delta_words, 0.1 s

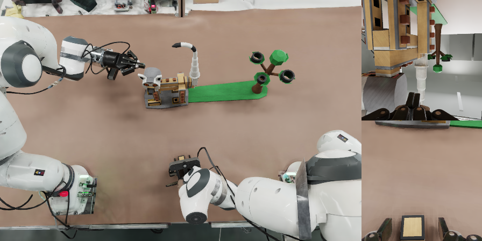R -1 1015 181, -13 72 68, 98 -2 21, 63. L -184 829 577, 98 0 -21, 21 1 98, 1. Camera 1032, -1 94 35, 100 1 0

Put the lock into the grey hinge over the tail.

R left 4 up 3 away 1 tipaway 1 ccw 1 tipleft 1 open 1 L right 0 close 1
